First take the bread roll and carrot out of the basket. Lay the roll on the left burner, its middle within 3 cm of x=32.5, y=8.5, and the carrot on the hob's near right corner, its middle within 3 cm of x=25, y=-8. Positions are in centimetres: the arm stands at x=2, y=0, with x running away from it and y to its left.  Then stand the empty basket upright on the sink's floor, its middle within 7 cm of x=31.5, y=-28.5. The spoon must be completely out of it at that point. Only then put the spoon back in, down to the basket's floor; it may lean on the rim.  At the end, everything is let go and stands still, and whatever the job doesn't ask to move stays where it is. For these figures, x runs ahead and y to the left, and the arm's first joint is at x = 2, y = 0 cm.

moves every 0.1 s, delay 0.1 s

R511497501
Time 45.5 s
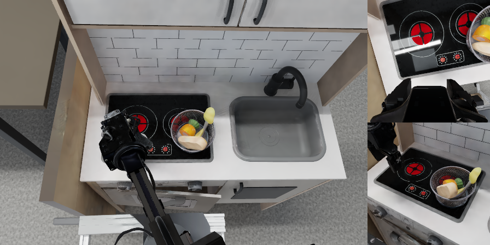C565 R479653307502599516402499518056

R523492504500501502500
R539487506499504504489
R551482508499506505489
R558481509499507506486
R560481510499507507491
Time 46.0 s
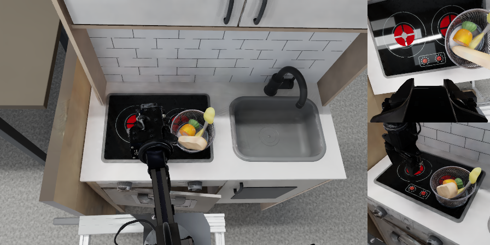C565 R493651308497600509401495515045

R562486511499508507487
R562493511498509506491
R557510510497508506493
R552523510497506506500
R532531507497505505500
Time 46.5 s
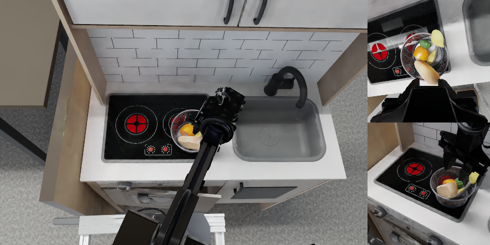C565 R520649314484599505404483521029

R516534505499505503500
R505524503500503501500
R501515501
R500508499
R501503499
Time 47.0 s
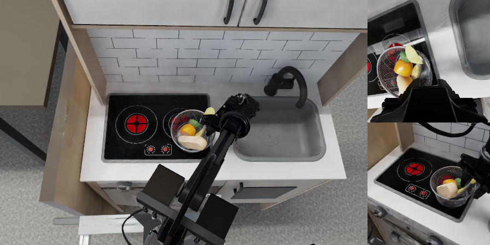C565 R526660317481598505405481526028

hold
hold
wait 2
R500510499
R497519500
R496520499
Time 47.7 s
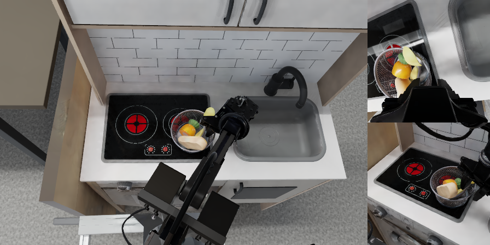C565 R526663317482598506406481527028

R497517500
R498509500499499501471
R498503500499499501471
R498500500500500500485
hold
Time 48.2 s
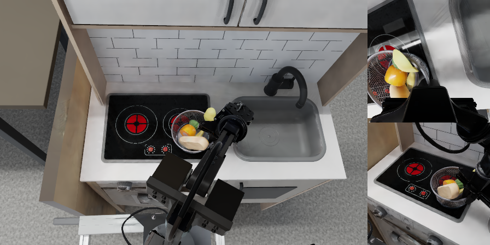C565 R525668317481598506406480528004

hold
hold
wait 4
R500492500
R500485500
R496477506
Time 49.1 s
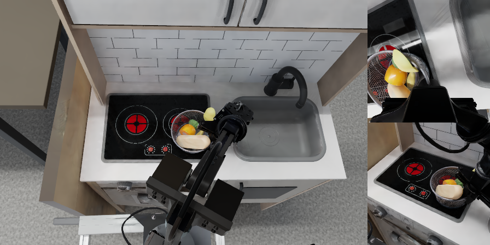C565 R525668317480598505406479528004

R493470513
R486480525
R481493533
R486509523
R494520512
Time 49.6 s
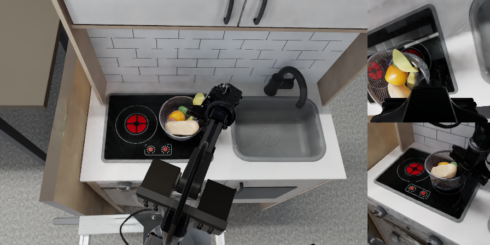C565 R517662324480598504406480527004

R500519505
R502515502
R502507501500500501518
R502502501500500501518
R501500500500501501513
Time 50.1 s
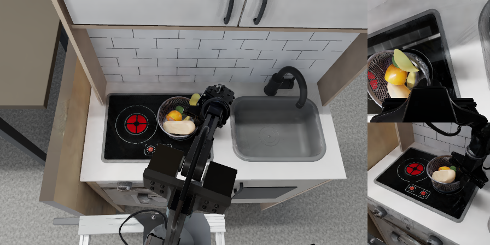C565 R517668326481598505405481526013

R502500500
R502500501
hold
hold
hold
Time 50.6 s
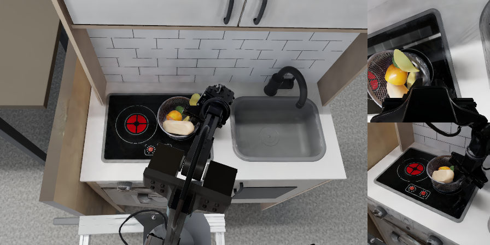C565 R516668326481598505406480527020

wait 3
R501492500
R503484499
R506474498
R509465500
R506466500502500498510
R502472500502501498510
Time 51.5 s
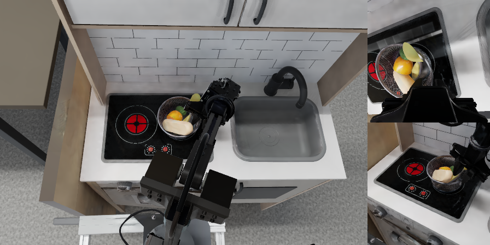C565 R517660325478597502406478526022

R493482500501501498515
R485488500501500498511
R484494500498486497512
R485498498495473497507
R490500499493467496505
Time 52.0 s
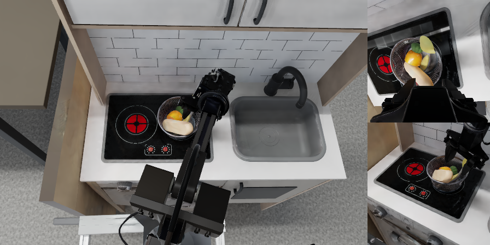C565 R513654325480598499403480517043

R493501500492464496500
R493502501492463496500
R494501501492464495500
R494502500492463495500
R493502500491463496500
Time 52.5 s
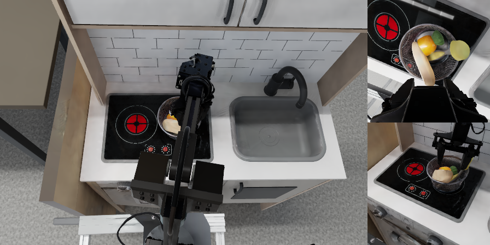C565 R509654324494597477412484456046

R493503500492466496500
R494504500493468496500
R496502499496482497500
R498500500499495498500
hold
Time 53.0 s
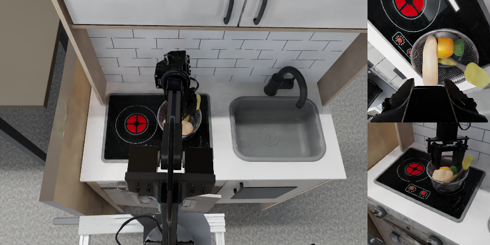C565 R506656324512594469441481421046

hold
hold
R500508496499499498500
R500517491498499497500
R501519491
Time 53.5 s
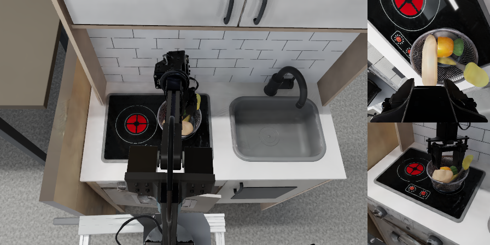C565 R506657323514594469442482420046

R501518492
R501510496500500500464
R501504498500501500464
R501502499500501500477
R501502499500500500483
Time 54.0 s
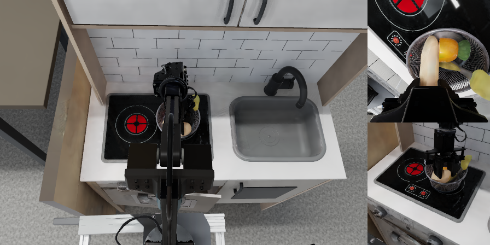C565 R506662321515594468443482420028

R500501499500500500484
R500501499500500500484
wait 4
R501492500
R502484500
R503472502501501500490
R504462504503502500490
R491456508514511501490
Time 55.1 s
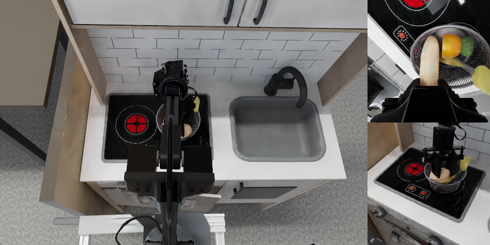C565 R506658319515592464442479421028

R478455509523519502490
R463479508528523503490
R454503507531524503490
R452521501529523504490
R456528499528523504490
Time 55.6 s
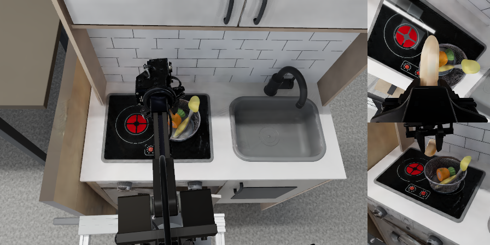C565 R493649325506600504414507449028

R461532498526520503490
R465536497524518502490
R475533497516511501490
R483530496507503500490
R493523499503502500490
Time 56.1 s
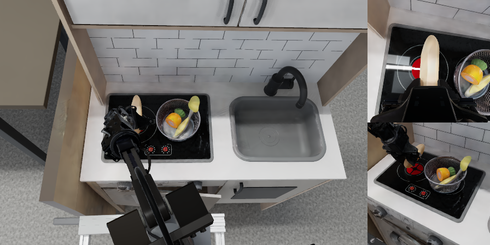C565 R479665324510590542402516488028

R497518499
R499508500500499500514
R499502500499500500513
R498499501500500500510
R499499502
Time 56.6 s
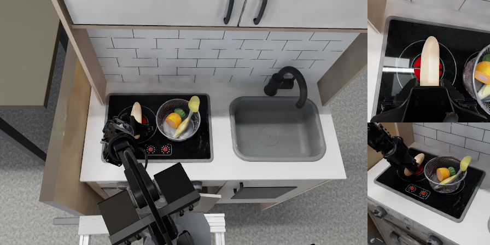C565 R478671324510589544402516490038

R499498502
R499499501
R499499501
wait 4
R499492497
R498485493
R502473490500503501500
R505461490500506502500
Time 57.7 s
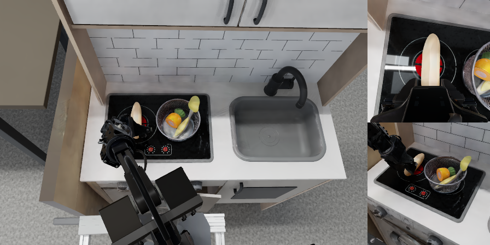C565 R478668322511590541402517490039

R523461503499516504507
R541466516498524506507
R553474526498531507509
R558482528497534507506
R556492527496531506500
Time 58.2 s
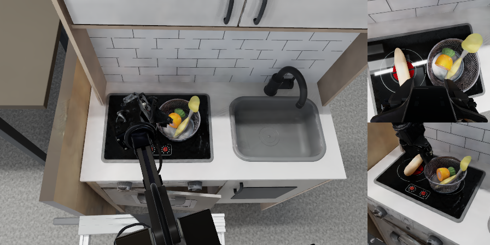C565 R493654325517594531403510523049

R553502526496527505500
R540508518497518503500
R527509512498510502500
R513505506499505501500
R506501503
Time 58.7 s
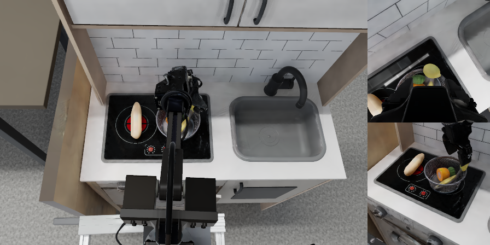C565 R511656334519596519415507552050

R503498501
R503498501
R502498502
R501499501
hold
hold
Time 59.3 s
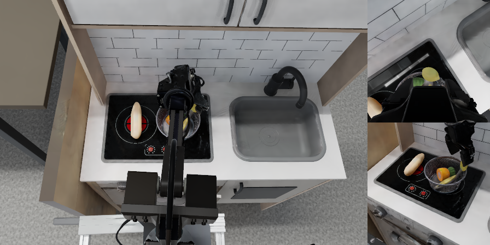C565 R512656335519596519415506553050

hold
R502509502
R504517504
R504520503
R503518501
R501510500499500500460
R501505499499500500460
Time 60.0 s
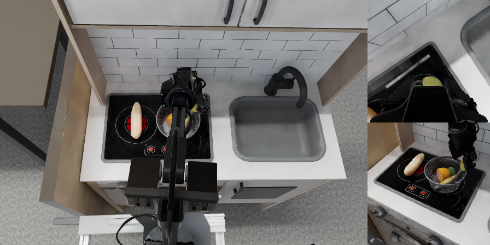C565 R513661337519596520415505553044

R500502499500500500473
R500502498500500500479
R500502499500500500479
R500502499500500500479
hold
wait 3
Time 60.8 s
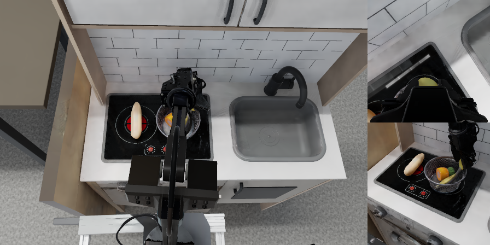C565 R514661337519596520415505553031

R500492500
R501485501
R501473503
R501464504
R504449503
R508442497
R523464486503500500490
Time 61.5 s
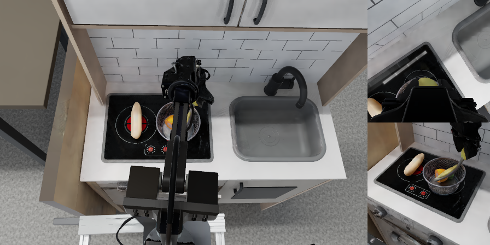C565 R515649336519597515416508553031

R536489479503500500490
R534518486495496502490
R527538497488490504490
R517540505480482506490
R512536507474477507490
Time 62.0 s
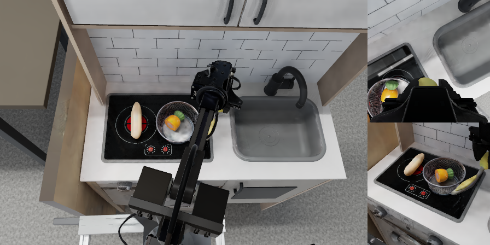C565 R529653331515599508409510540031

R508531510474475507490
R506532510474475507490
R503530507480481505490
R501526506486486503490
R500518504493493502490
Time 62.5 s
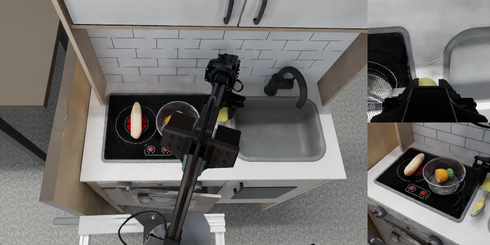C565 R533670333507595470400507499031

R498513504498497500490
R499505504501498499520
R499503504501498500520
R498501503500499500515
R498499503
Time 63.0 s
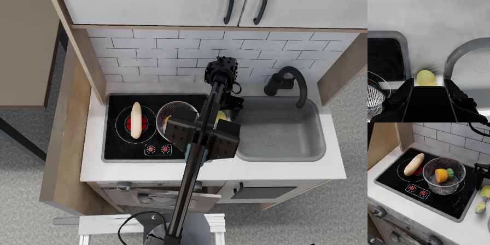C565 R533675334509594467400507494048

R497499502
R497499502
R497500502
R497500502
R498500501
R498500501
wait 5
R500492500
R500484500
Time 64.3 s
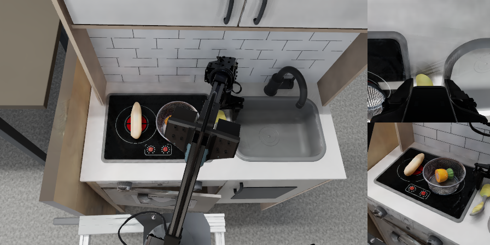C565 R533675334509594467400508494049

R497472498
R498460496
R486456491506506501500
R473459486509512503500
R469472485513522505500
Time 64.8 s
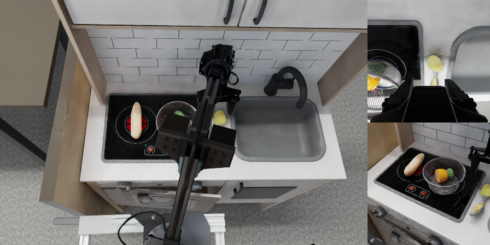C565 R527662333506595469400505498049

R471486486516529507500
R475497489518532508496
R477502491518532508500
R478507492517531508500
R478511494516530508500
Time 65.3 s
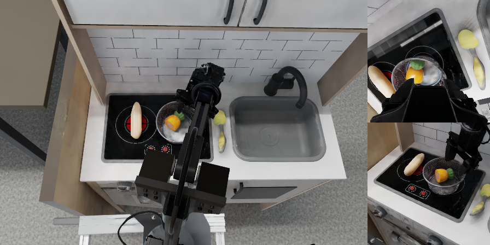C565 R511659328482598500413484547047

R483509494511520505500
R490507494506511502500
R497502498504506501500
R502499498502503500500
R504497499
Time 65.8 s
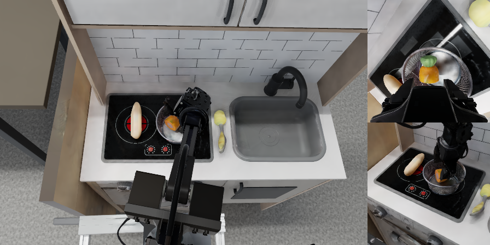C565 R503664326477596517429471564047

R504497498
R504497499
R504498499
R503499499
R503499499
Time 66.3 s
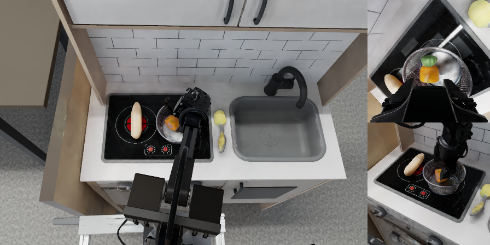C565 R503663326477596518429471564047

hold
hold
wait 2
R498510502
R496520504
R494522504
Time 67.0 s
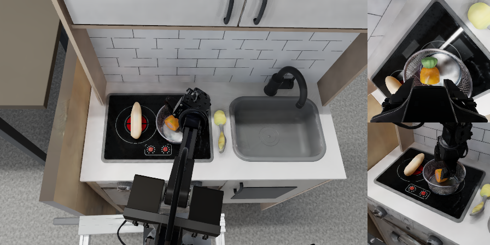C565 R503664327478595522430469565047

R494523502
R493519502
R494516501
R495510500498499500476
R497505499498499500476
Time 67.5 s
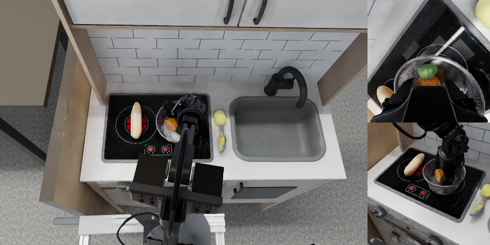C565 R502672329478595521431470566042

R498503500499498500487
R498503500499499500487
R498503499499499500487
R498503499
R498502500
R499502500
R499502499
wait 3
R502493498
R504485496
R506473493500499500490
R510463493502499500490
R516454484505497501490
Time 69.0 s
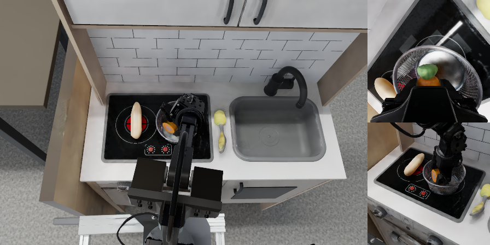C565 R501669325476596515428472564037

R523451473506496502490
R529468461507496502490
R532488452507495502490
R529517465504497503490
R526536485504498502490
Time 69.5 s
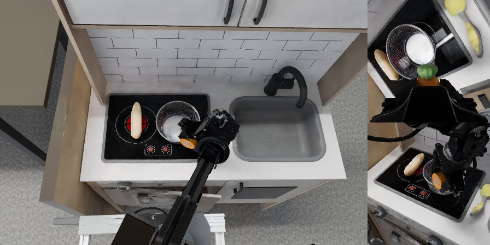C565 R512656310469593519422464551037

R518537498
R510531503499501502490
R505521504
R503516501
R503506501501502500514
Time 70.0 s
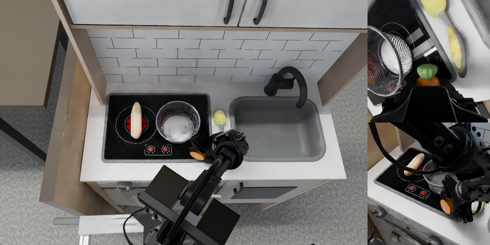C565 R518672309466592519421461547037

R502500499501502500514
R502499499501501499510
R502498500
R503498500
R503498500
R503498500
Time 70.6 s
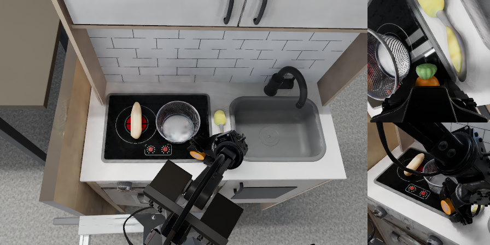C565 R518673310466592520421460547048

R502499500
hold
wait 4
R500491500
R500483499
R500469501
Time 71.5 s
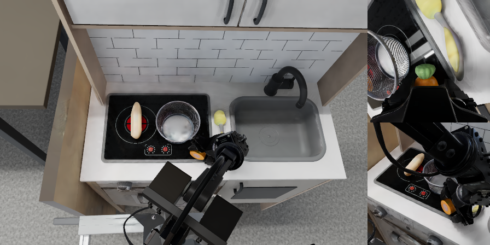C565 R518672309466592521422461548048

R500459503500499498500
R486459516496496489491
R471463530493493481491
R455477539490487477486
R450491541487487474490
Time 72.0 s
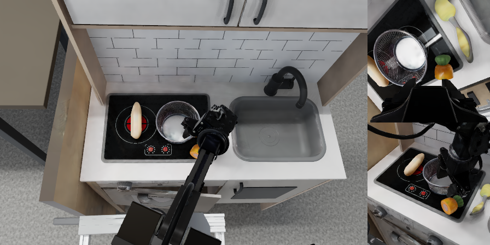C565 R512657314483598509417481552039

R450504540487487477493
R453514536488488480500
R466516525491492487500
R477515517495494493500
R489507508498497496500
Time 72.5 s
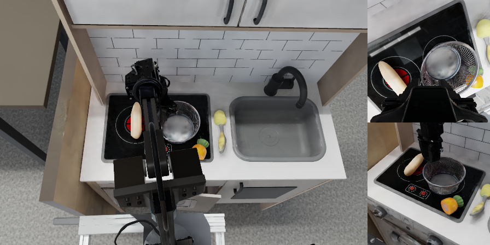C565 R493660329517598491410519538031

R495501504
R497498503
R498497502
R498498502
R498498502
R498499501
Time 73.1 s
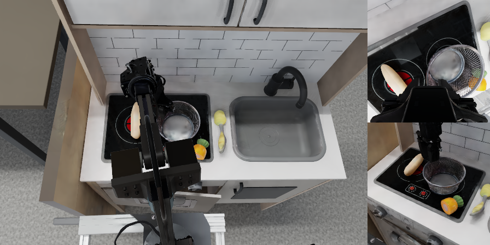C565 R492661330519598490410522537031

R498499501
hold
hold
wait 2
R502510499
R503519499
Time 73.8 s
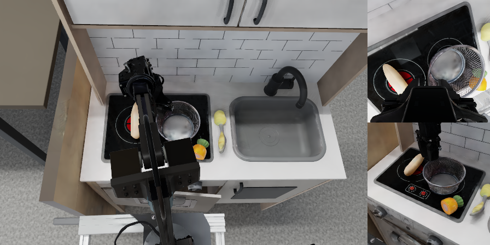C565 R492661331520598491410522537031

R503521498
R504519496
R503512496499501500469
R503506497499501500469
R502502499500500500483
